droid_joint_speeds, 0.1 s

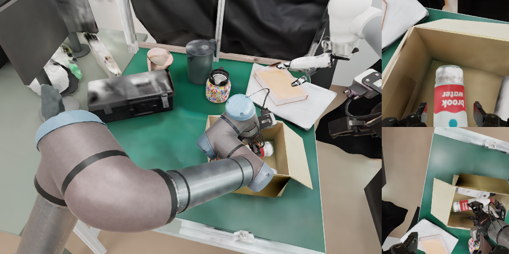R joints 45 -127 110 -94 -70 -41, 375 -357 433, 49 1 -87, -1 100 0, 87. L joints 38 -53 86 -148 -90 209, 591 -234 98, 26 -33 -91, -96 -20 -20, 67. Camera 0 -1 892, 65 0 -76, 0 -100 0

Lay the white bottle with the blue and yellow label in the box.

[0.00, 0.00, 0.00, 0.00, 0.00, 0.00, 0.00, -0.01, -0.06, -0.03, 0.09, 0.00, -0.01, 0.23]
